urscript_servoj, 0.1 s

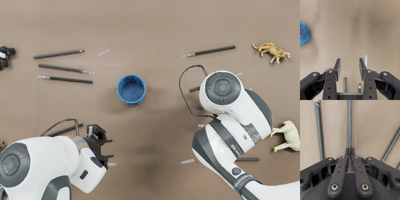R joints 13 17 11 -118 -17 131 109, 532 -197 27, 3 -19 -98, -95 -31 3, 7. L joints -12 -14 -23 -144 -32 138 77, 391 126 114, 2 -31 -95, -100 -8 1, 39. Camera 437 13 883, 12 -1 -99, -1 -100 1
servoj([0.2306, 0.3047, 0.1882, -2.0641, -0.3007, 2.2853, 1.9095]) # right
rq_move(234) # right
servoj([-0.2138, -0.2440, -0.3988, -2.5183, -0.5560, 2.4056, 1.3422]) # left
rq_move(140) # left

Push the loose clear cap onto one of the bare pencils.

servoj([0.2536, 0.3208, 0.1763, -2.0544, -0.3581, 2.3033, 1.9483]) # right
rq_move(254) # right
rq_move(139) # left
